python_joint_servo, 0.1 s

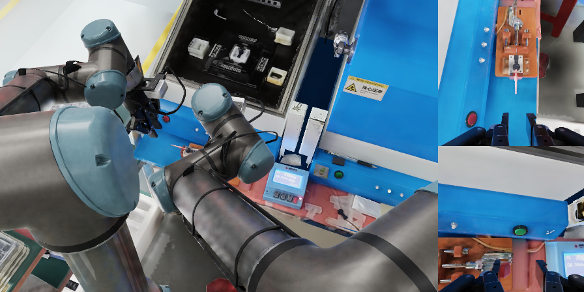R joints -37 -112 -105 -52 73 -132, 521 83 80, 25 -16 -95, 5 -98 18, 47. L joints -60 -102 -112 -63 77 -63, 511 324 96, 0 -25 -97, -100 -7 2, 25. Camera 15 -50 937, 51 20 -84, 36 -93 0
right.servo_j([-0.650, -1.952, -1.829, -0.905, 1.266, -2.296])
right.gripper.move(0.047)
left.servo_j([-1.046, -1.785, -1.953, -1.108, 1.347, -1.098])
left.gripper.move(0.025)

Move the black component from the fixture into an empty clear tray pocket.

right.servo_j([-0.755, -1.876, -1.986, -0.673, 1.376, -2.411])
left.servo_j([-1.195, -1.766, -2.010, -0.980, 1.453, -1.265])
